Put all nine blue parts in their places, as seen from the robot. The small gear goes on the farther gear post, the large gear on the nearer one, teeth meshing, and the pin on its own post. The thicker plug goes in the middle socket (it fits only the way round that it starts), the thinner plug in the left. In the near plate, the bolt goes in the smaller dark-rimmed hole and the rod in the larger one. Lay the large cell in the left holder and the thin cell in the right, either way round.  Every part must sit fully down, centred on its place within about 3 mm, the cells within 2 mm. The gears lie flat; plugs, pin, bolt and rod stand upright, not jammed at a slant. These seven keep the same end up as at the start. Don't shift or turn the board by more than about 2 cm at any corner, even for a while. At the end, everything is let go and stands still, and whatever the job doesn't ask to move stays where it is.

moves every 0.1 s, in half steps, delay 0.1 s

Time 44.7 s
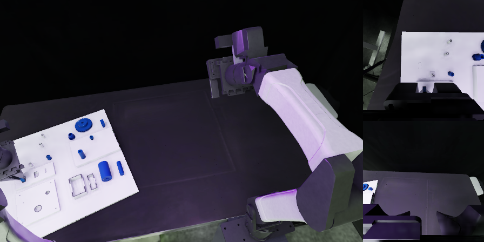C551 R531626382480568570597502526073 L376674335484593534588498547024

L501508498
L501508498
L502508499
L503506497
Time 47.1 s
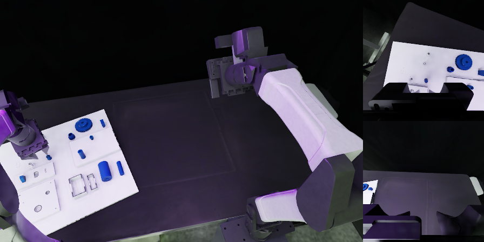C551 R531626382480568570597502526073 L390666350476590537582498558026

L509526505
L506524500494498498500
L504520499494498498500
L504520499
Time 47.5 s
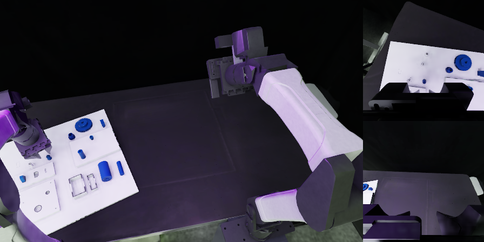C551 R531626382480568570597502526073 L390667351476590537581498558026

L505520497494500498500
L505520497494500498500
L505518497494500498500
L503510497
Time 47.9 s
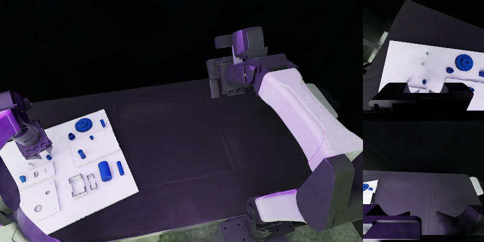C551 R531626382480568570597502526073 L391669351476591535581499558026

hold
hold
hold
L493508508500500500505
L488516513501500498505
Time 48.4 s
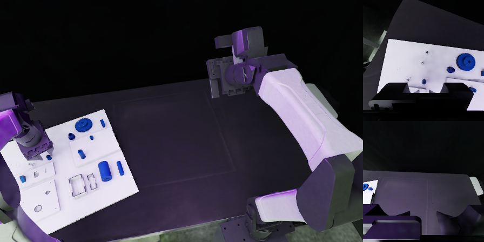C551 R531626382480568570597502526073 L391669351476591534581499558027

L487518517
L486516519
L485506523506502502500
L484502525508502502500
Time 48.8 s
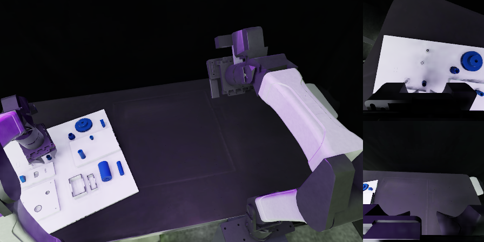C551 R531626382480568570597502526073 L391674351477592532581500558031

L484502525508502502500
L485504523506502502500
L485506521506502502500
L487500517506502502500
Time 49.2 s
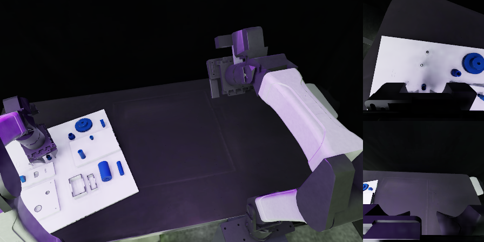C551 R531626382480568570597502526073 L390677353477592532581500558031

L487498517506502502500
L487496515506502502500
L490496514
L490494512
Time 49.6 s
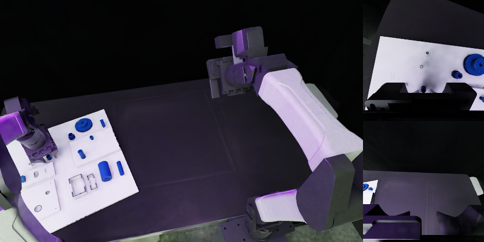C551 R531626382480568570597502526073 L390677354477592533581500558031

L490494512
L491492510
L491492510
L491492510
L493494510
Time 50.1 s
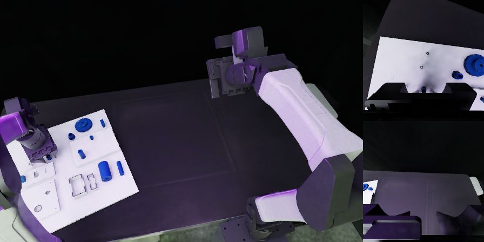C551 R531626382480568570597502526073 L389677354477592533581500558031

L495494509
L498496506
hold
hold
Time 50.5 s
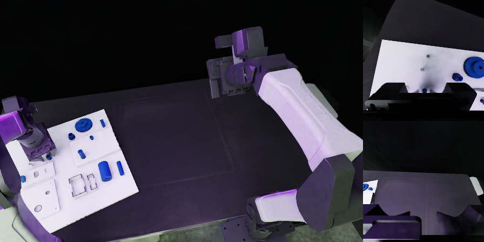C551 R531626382480568570597502526073 L388677355476591534582500558031

hold
L500500500500500500469
L500500500500500500469
L500500500500500500483
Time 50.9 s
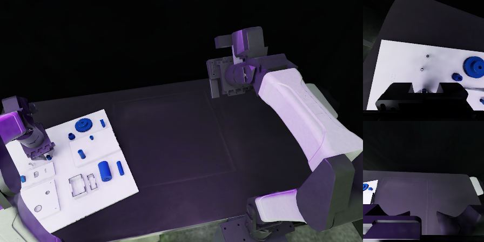C551 R531626382480568570597502526073 L388677355476591534582500558009

L500500500500500500491
L500500500500500500491
L500500500500500500491
L496476507503500503491
L494450513505500504491
L486432498502500501491
L483422474496500499491
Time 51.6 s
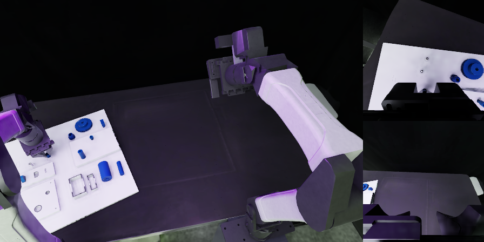C551 R531626382480568570597502526073 L387673358475590536582499557009

L471446452494500498491
L468468440494500498491
L471488445495502496491
L478498454495502496491
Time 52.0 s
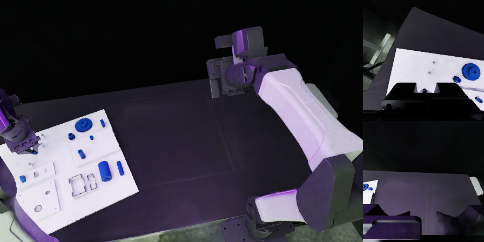C551 R531626382480568570597502526073 L379667353474590536580499560009

L492500464495504496491
L502506473497504497491
L509512478497504497491
L510518480
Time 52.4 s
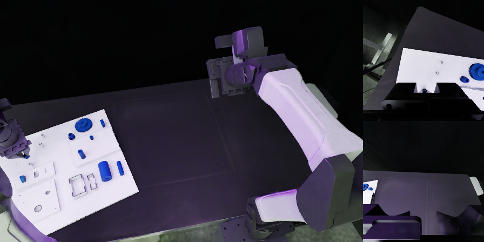C551 R531626382480568570597502526073 L376667350475590535581499559009

L508520481
L504518487
L502518488
L502518488
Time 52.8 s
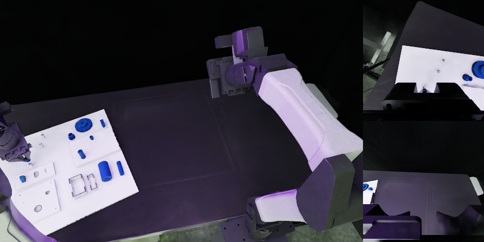C551 R531626382480568570597502526073 L376669349476591535581499559009

L503516489
L506514487
L509512490
L509512490
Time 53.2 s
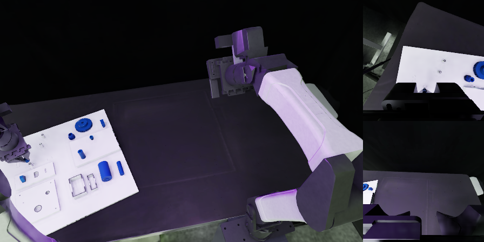C551 R531626382480568570597502526073 L375670348475590536581499558009

L510512488
L510512488
L510510488
L506504493
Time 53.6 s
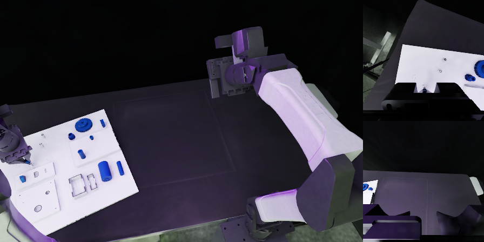C551 R531626382480568570597502526073 L376671347476591534581499558009

hold
L500496500
L499496502
L499496502
L499496502
L499496502
L499496502
L499496502
L499496502
L499496502
L499500502
L499502502500498500491
L499504502
L499508502
L498510501499498498491
L498514501
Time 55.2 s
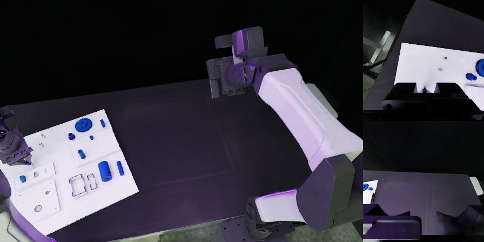C551 R531626382480568570597502526073 L376672347476591534581499558009

L499514502
L499514502
L499514502
L499514502
L500514500
L500514500
L500510500
L500506500
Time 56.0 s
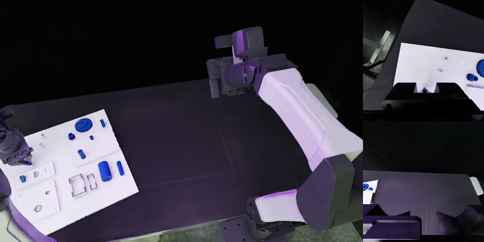C551 R531626382480568570597502526073 L376673347477591534581499558009

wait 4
L500500500
L500502500
L500502500500500500516
L500502500500500500516
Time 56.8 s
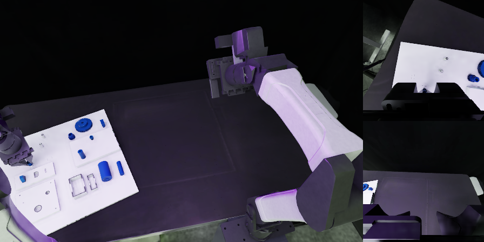C551 R531626382480568570597502526073 L376674348477591534581498559010

L500502500500500500516
hold
hold
hold
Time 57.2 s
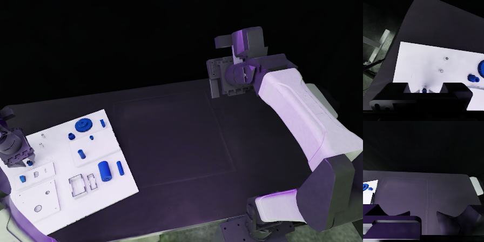C551 R531626382480568570597502526073 L376674348477591534581498559025

hold
L496476505503500503500
L490452512505500506500
L496434505503500503500
L501422496500500500500
L527428502498502499500
L549432511498504499500
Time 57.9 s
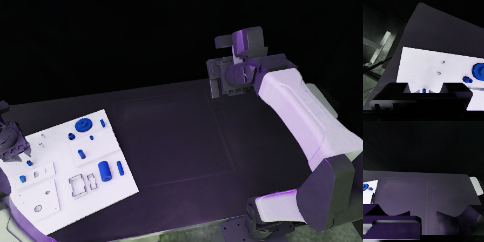C551 R531626382480568570597502526073 L375667349477591534581498559025

L567450526500506500500
L580466541499508502500
L564478532
L557478532501502504500
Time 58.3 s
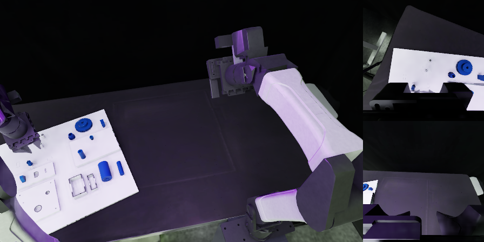C551 R531626382480568570597502526073 L387663356481592535584497554025

L554478537501500504500
L544478534
L552484541501502504500
L559494541499502504500
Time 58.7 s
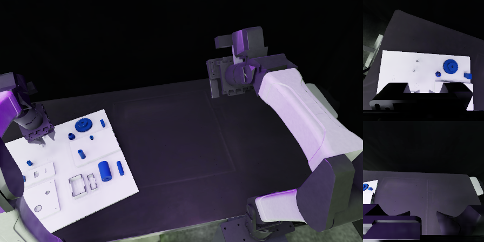C551 R531626382480568570597502526073 L395660363481591538586496552025

L553500531
L557500534495502503500
L557496538497502503500
L550494536
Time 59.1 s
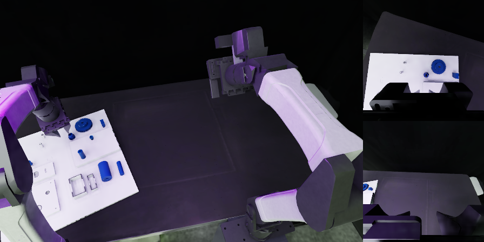C551 R531626382480568570597502526073 L405660370482591538587497549025

L557496538497502503505
L562498537497504503505
L554500535497504503500
L555508533
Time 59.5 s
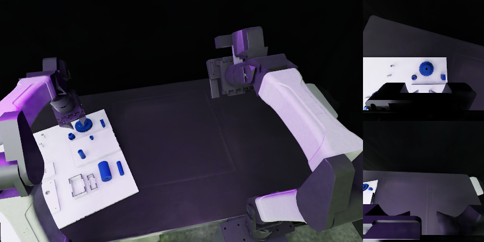C551 R531626382480568570597502526073 L416660378484591539589496545031

L548514529
L540518527496496505500
L534516521496496505500
L525514514496496505500
